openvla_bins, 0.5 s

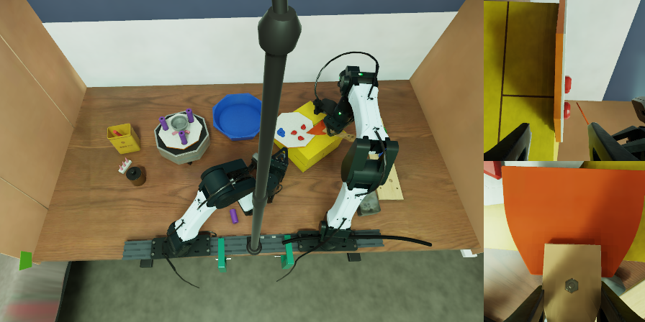R 323 -108 963, -1 48 88, 76 -57 32, 32. L 152 -27 1006, 41 -80 44, 0 -48 -88, 39. Camera 992, 0 -47 -88

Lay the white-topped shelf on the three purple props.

128 128 128 128 128 128 0 134 116 137 128 128 126 100
